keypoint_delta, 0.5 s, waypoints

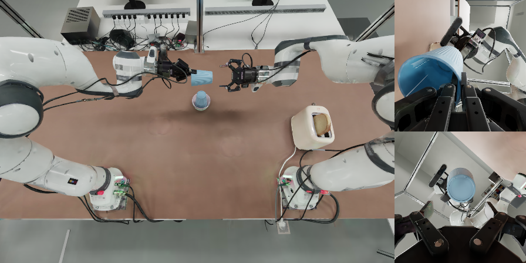R 103 617 519, -100 1 -2, 2 61 -79, 85. L -22 596 527, 99 17 0, 17 -99 2, 4. Camera 932, -1 94 35, 100 1 0

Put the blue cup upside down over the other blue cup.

R490506512500498495499494503 L507492500500495503503486504
